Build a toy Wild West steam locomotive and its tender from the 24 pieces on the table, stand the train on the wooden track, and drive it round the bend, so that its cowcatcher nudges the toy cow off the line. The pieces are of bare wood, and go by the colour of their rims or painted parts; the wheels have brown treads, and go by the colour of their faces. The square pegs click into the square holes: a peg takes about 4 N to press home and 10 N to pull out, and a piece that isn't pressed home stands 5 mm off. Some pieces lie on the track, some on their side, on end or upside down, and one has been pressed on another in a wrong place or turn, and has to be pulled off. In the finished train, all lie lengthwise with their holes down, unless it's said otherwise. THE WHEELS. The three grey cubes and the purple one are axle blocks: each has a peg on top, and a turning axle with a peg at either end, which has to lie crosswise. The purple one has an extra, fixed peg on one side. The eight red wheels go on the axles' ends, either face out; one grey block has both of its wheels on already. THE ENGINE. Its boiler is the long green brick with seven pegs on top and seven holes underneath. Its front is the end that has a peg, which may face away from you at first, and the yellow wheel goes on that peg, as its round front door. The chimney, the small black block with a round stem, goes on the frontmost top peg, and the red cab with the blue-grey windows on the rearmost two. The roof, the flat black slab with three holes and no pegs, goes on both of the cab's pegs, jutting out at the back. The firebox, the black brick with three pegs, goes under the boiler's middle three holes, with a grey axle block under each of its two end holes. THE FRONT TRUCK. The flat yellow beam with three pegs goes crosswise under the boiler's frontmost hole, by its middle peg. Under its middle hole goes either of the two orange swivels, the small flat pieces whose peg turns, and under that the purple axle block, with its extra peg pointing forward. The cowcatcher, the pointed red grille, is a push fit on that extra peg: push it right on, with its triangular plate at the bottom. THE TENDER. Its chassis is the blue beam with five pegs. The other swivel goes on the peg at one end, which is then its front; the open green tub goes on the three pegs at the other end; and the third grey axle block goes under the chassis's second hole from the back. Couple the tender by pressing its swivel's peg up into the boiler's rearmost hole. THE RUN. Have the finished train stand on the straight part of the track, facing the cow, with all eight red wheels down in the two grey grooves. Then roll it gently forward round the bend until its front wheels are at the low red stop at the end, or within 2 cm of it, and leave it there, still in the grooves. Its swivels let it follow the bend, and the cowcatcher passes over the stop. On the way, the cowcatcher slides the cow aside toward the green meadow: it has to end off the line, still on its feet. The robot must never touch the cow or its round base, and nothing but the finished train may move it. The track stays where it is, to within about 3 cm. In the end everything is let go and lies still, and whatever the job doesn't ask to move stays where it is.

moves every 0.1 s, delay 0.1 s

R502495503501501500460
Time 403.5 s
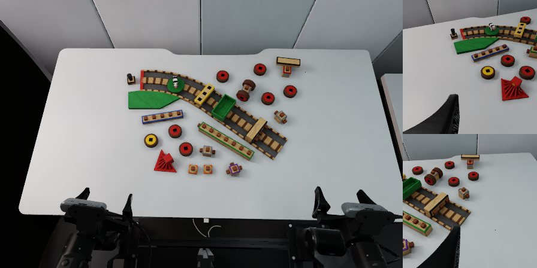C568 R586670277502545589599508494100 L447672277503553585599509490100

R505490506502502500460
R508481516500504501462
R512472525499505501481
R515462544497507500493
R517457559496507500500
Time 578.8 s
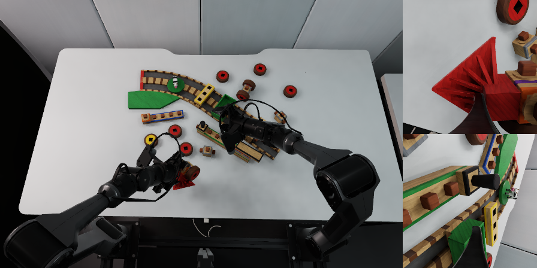C568 R521711354444562555472424558068 L488711304544588519563455563058

R564505565479553515500 L503501494515540510490
R566506556481553518500 L503501495516541510490
R567507550482553519500 L503500495516541510490
R568509542483553520500 L502500496517541509490
R568509535483553522500 L501500497517540508490
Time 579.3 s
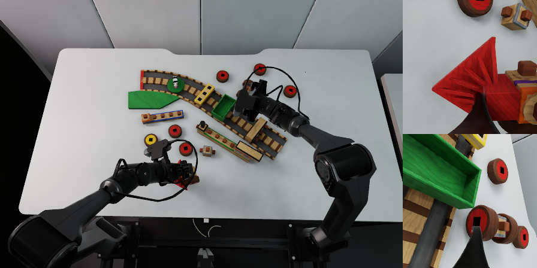C568 R548715376476570567541444572068 L490712300540590516591458506058

R567510527484552523500 L501499498518540508490
R566511522485552523500 L502499499518540508490
R563512515486552524500 L502499500519540507490
R560513510487552524500 L501499501519540507490
R556514505488552524500 L501498503520540507490
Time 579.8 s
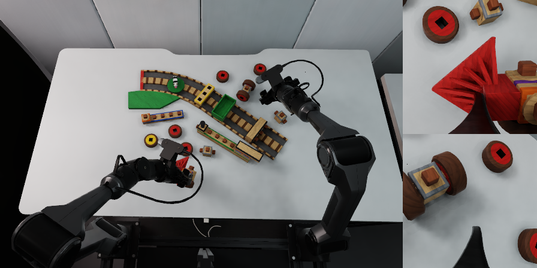C568 R573720383501580560594479527068 L489713298539590520580477445058

R554514502488551524500 L501498504520540506490
R542515502491540519500 L501498505519536506490
R532515504494529514500 L502498505518533505490
R518512505498515508500 L502497503513523503490
R509508506500507503500 L502497502508516501490
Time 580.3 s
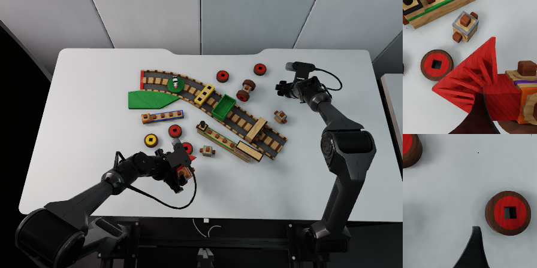C568 R589728383509587548597503475068 L486715299541588525545504411058

R504502504 L503497500503508499490
R502498504 L504498499500504499490
R502495504 L504498498
R502495504 L504498497
R502495504 L503498497
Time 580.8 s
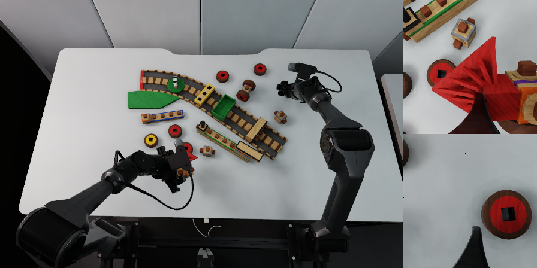C568 R589729383510588547596505472068 L486715300542587526539508408058

R502496503 L503498497
R502497502 L503498497
R501498501 L502499498
R501498501
R500498501
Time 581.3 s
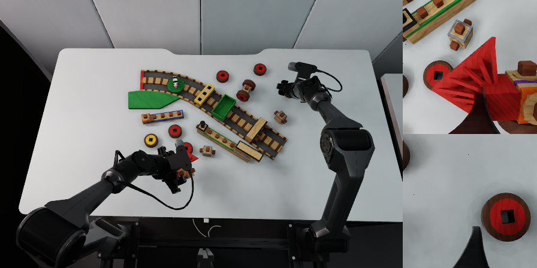C568 R590729384510587548596504472068 L486715299543587524538506408058

R500498501
R500498501
hold
hold
R499502503
R499505506500499501500
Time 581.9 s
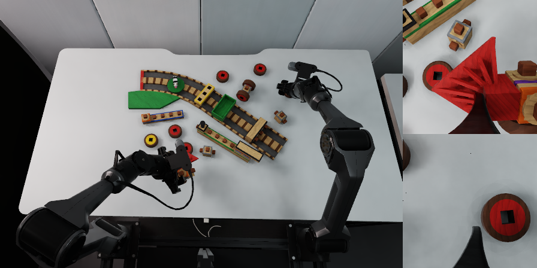C568 R590728384510587548596504473068 L487714299543587524538506408058

R501512508
R502519509
R503521507
R503520507
R502515505
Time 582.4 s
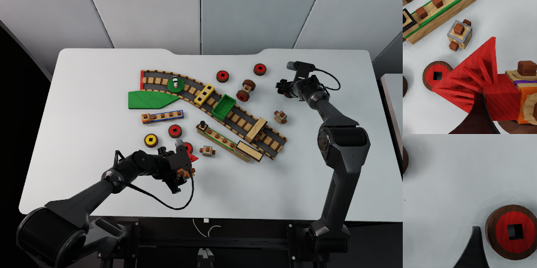C568 R590733388509587548597504474068 L487714299543587524539506408058

R501512504
R501509502
R501507501
R501505500500501500469
R501505500500501500469
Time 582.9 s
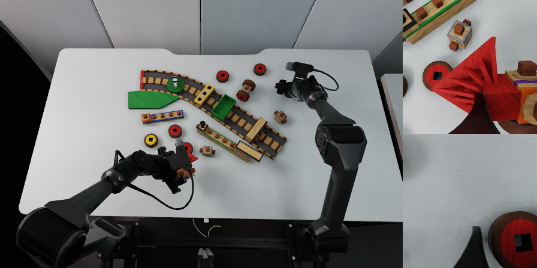C568 R590735389509587548597504474054 L487714299543587524539506408058

R501505499499501500483
R500505498499501501486
R501504498499501501486
R500504498499501500486
R500504498
R500504498
R500504498
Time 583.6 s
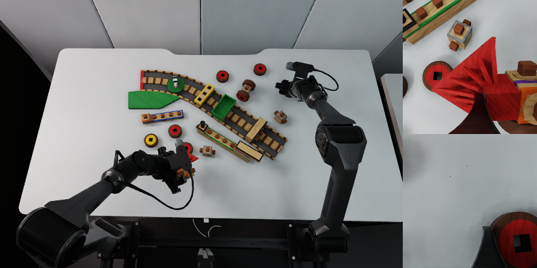C568 R591735390510587549596504474051 L487714299543587524538506408058

R500504498
R500503498
R500503498
R500503498
R500503499
R501503499
R501503499
R500502499
R500503499
R500502499
R500502499
R500502499
R500502499
R500502499
R500498497
R501494496498500500490
R500480497
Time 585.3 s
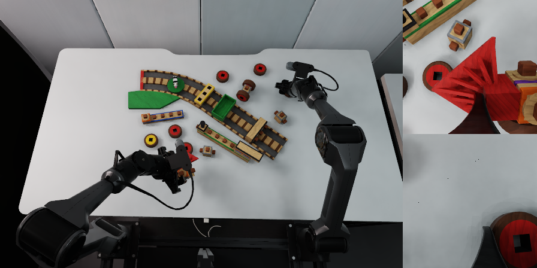C568 R591735390510587549596504474051 L487714299543587524538506408058

R498466497
R496437502504501500490
R494408509512500501490
R483388512523499503490
R473382509530498505490
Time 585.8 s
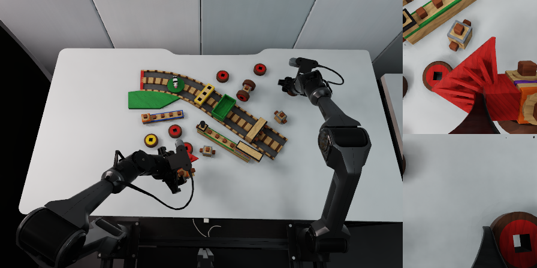C568 R590719388511586549596504473051 L487714299543587524538506408058

R461390497533497508490
R454398489534495511490
R443412479532490516490
R434422471530487519490
R426439461525483522490
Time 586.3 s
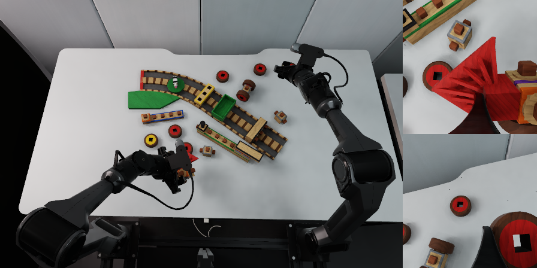C568 R572690382496563578596525485051 L487714299543587524538506408058

R422452453520480524490
R424466445514478524490
R427474441509477525490
R432483436502476525490
R436489432498476524490
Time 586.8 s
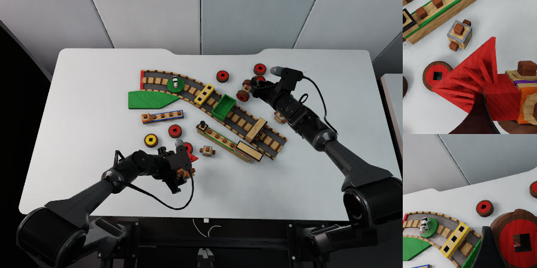C568 R543687361458546578584553514051 L487714299543587524538506408058

R442496427493476522490
R446501425491476521490
R453508424486478519490
R457513424483478518490
R463515426480481516490
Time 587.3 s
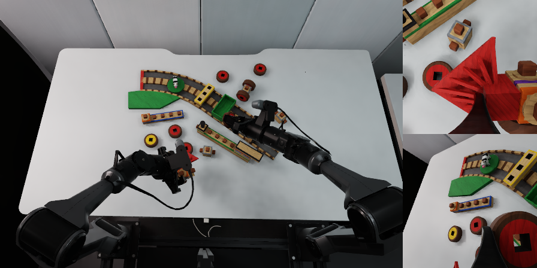C568 R522697332426545551561576521051 L487714299543587524538506408058

R466517427479482514490
R464521436482486511490
R461523443485489508490
R462515463493494506490
R466507479499498506490
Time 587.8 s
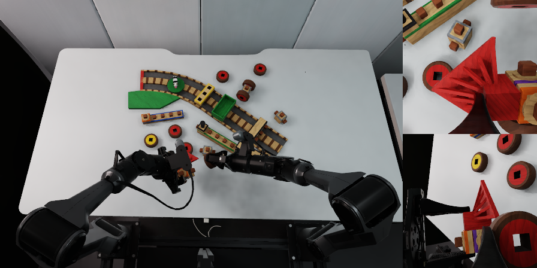C568 R507712307415547522550586508051 L487714299543587524538506408058

R475497491502499505490
R483492496503500505490
R488486500504499505490
R491484503504500505490
R492482504504500506490
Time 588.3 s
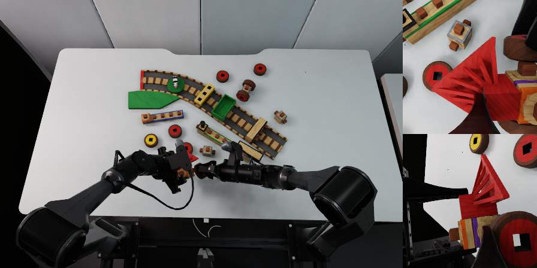C568 R503716303415548521550586507051 L487714299543587524538506408058

R493482504504500506490
R493482503504499505490
R493482503504499505490
R494484503504499504490
R496487502503499504490
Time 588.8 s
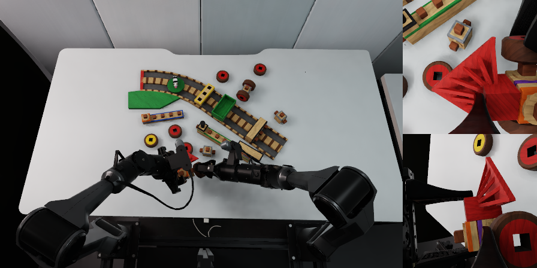C568 R501714304414546522548587508051 L487714299543587524538506408058

R498491501
R499496500
hold
hold
hold
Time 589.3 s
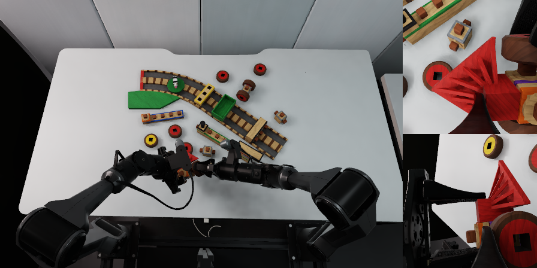C568 R501712304413543522546588510051 L487714299543587524538506408058

R501500501498502499490
R501500501495504498490
R501502501496504497490
R501504500497503497490
R500504500
R499503500
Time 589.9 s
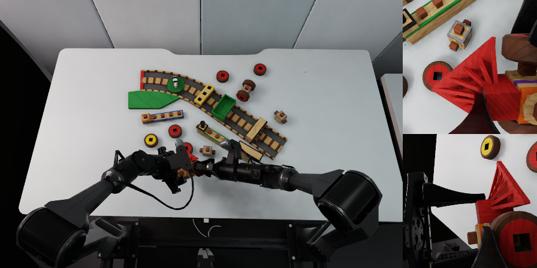C568 R500712304414545523548588507051 L487714299543587524538506408058

R499502500
R499503500
R500503500
R500503500
R500504500
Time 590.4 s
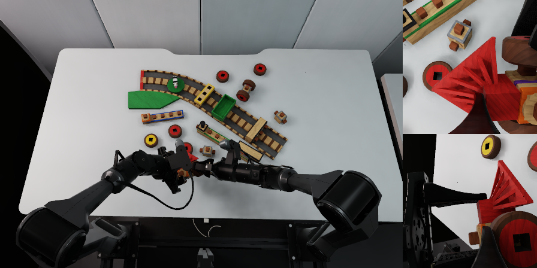C568 R500712304414545523547588506051 L487714299543587524538506408058

R500504501
R499504501
R498504500
R498504500
R498506500
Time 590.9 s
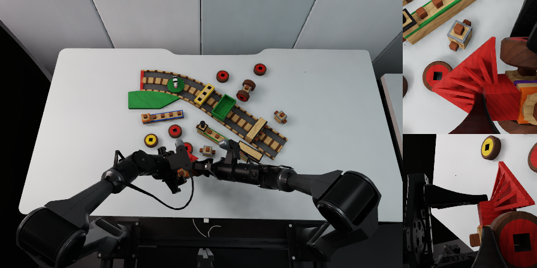C568 R499711304414545524548588506051 L487714299543587524538506408058

R499506500
R500505500
R500505499
R500505499
R500504499
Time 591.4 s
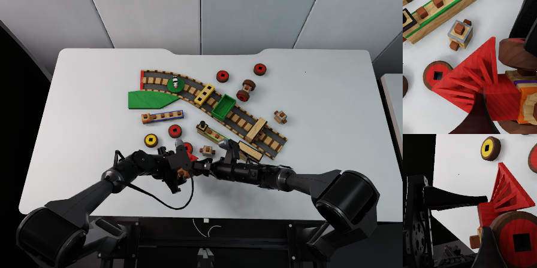C568 R499712305414545524548588505051 L486715299543587524539506408058

R500504498
R500503498
R500502498
R500502498
R500501498
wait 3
R500501498
R501501498
R501501497
R501502496
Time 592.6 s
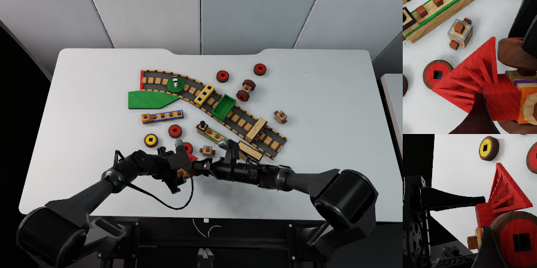C568 R499713305414546524548587505051 L486715299543587524538506408058

R501502496
R501501496
R501502497
R500502498
R499501500
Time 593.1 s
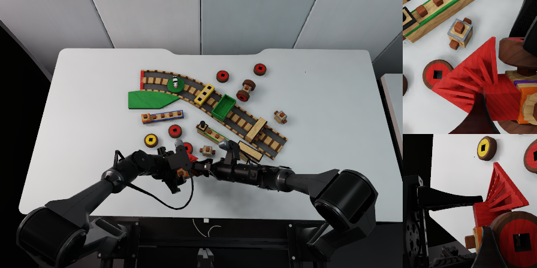C568 R499713305415546525549587505051 L486715299542587524539506408058

R498501501
R498499501
R497497500
R496496499
R496495498
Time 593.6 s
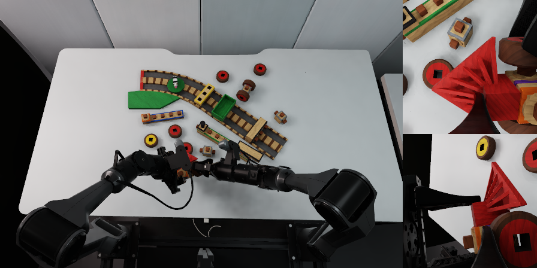C568 R500714305415546525549587504051 L486715299542587524539506408058

R497496497
R497496496
R497497497
R497498499
R497498499
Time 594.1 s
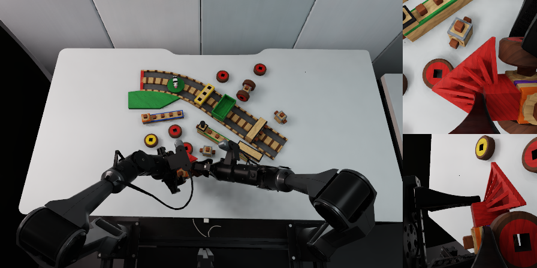C568 R499714304415547525549587504051 L486715299542588524539506408058

R497497498
R497497498
R497498499
R497497498
R497497499
R498498499
R498498499
R498498499
R498498499
R498498499
R498498499
R498498499
R503498501500500500490
R507498502499501499490
R510496504
R513494507
R511495505
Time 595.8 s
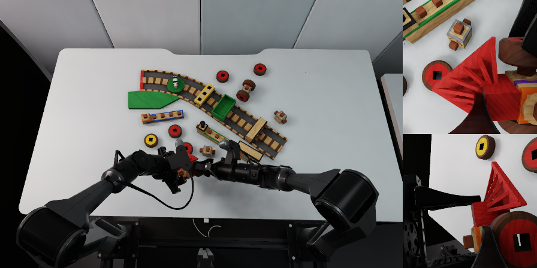C568 R500713305415547524549587505051 L487714299543587523539506408058

R508496503499502500490 L497502500
R506497503499502501490 L496503499
R506496504499501502490 L496503499
R505496504 L496503499
R504497504499502502490 L496503499
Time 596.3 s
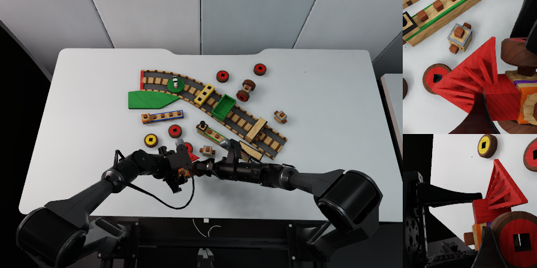C568 R501712304414546521548587507051 L487714299544587524539505408058

R502499504499502502490 L497503499
R501500504 L497503499
R502501504 L498503498
R502501504499503500490 L499502499
R502500504499503500490
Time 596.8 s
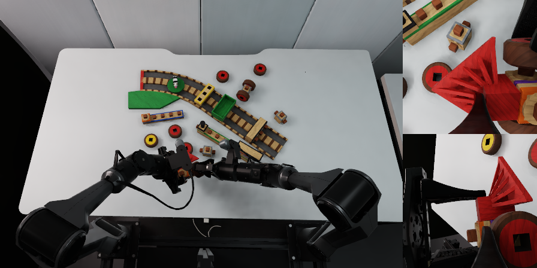C568 R500712303413545520547588507051 L487714299543587523538506408058

R503500505499503500490
R503500506499503500490
R504500506499503500490
R504500506499503500490
R503500506499503500490
R503500505499503500490
R503500505
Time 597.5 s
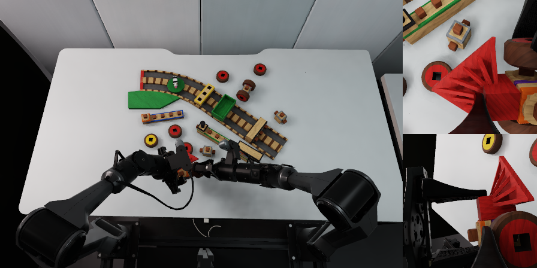C568 R500712303413545520547588507051 L487714299543587523538506408058

R503501504
R502501503
R502501502
R502501501
hold
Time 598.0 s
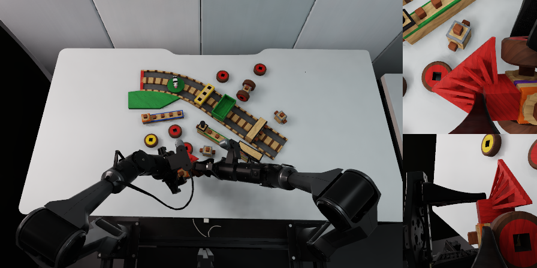C568 R500712304413545521547588506051 L487714299543587523538506408058

hold
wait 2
R501501499499501499490
R502501499498503498490
R501501498
R500499498500501499490
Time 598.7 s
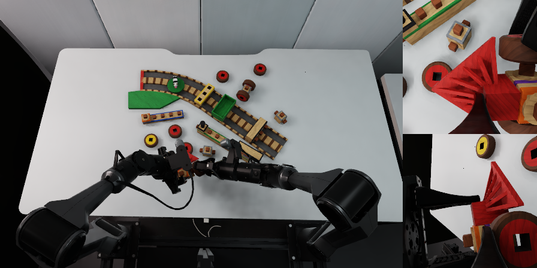C568 R501713305415547523549587503051 L487714299543587523538506408058

R498498498
R497497498
R497497498
R496497498
R496497498
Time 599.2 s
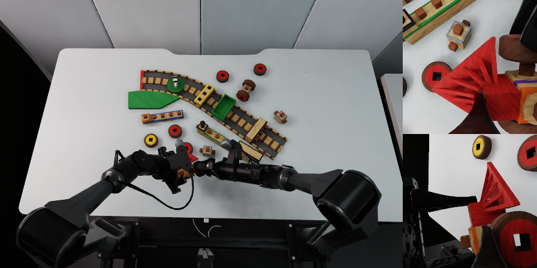C568 R501713304415548523549587501051 L487714299543587523538506408058

R497497499
R497497500
R496498500
R495498500
R495498501
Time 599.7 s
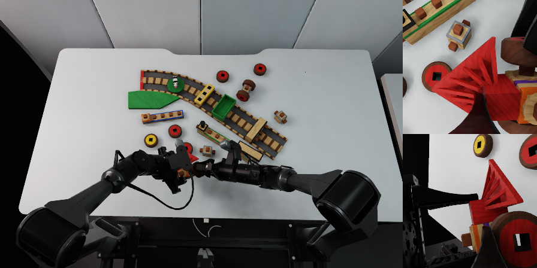C568 R500713304415548523549587502051 L487714299543587523538506408058

R496499501
R497499501
R497499500
R497499500
R497500500
R498500500
hold
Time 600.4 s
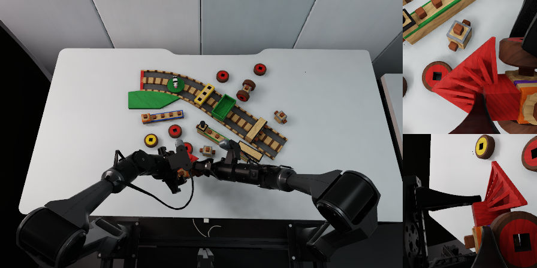C568 R500713304415547524549587503051 L487714299543587524538506408058

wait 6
R498499499
R498497499
R497497499
R497496499
R497496498
R497495498
R497496497
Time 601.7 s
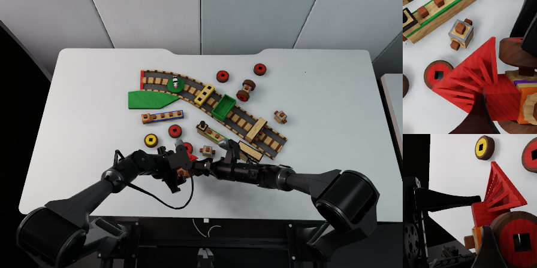C568 R500713305415548524550587502051 L486715300543587524539506408058

R498496496
R499497496
R499498496
R499499497
R499499498
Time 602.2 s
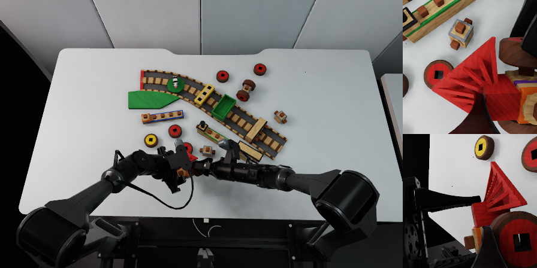C568 R499713305416548524550587503051 L486715300542587524539506408058

R498499499
R497499500
R496498500
R496496499
R497497498
R498498496
R498498496
R498498497
R498498496
R498498496
R498498497
R498499497
R498499497
R498498497
R498499497
R499499497
R499499497
R499499497
R498498497
R499499497
R505498500499500500490
R511497503498501499490
R518492506
